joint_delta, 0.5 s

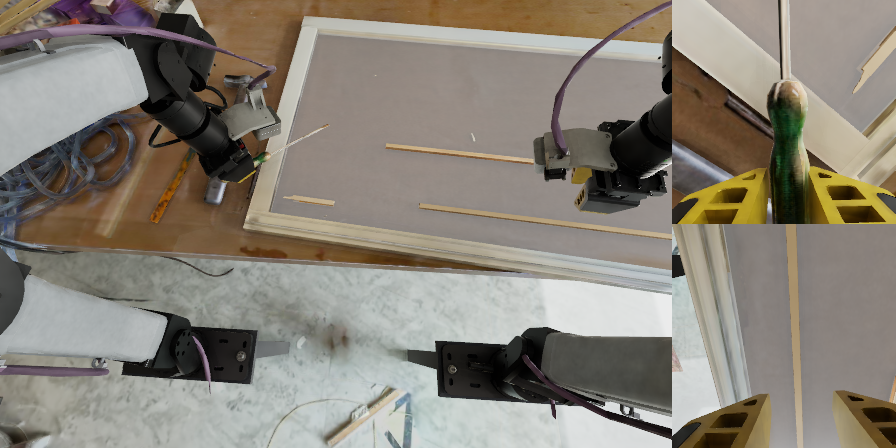R joints -18 89 72 -74 0 -102, 251 -330 127, -1 1 -100, 100 -10 -1, 32. L joints -6 94 66 -55 11 48, 304 188 80, 8 -19 -98, -82 -57 4, 19. Camera 27 -8 545, 35 6 -93, 5 -100 -4

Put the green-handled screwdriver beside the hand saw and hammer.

L622406419532472348481
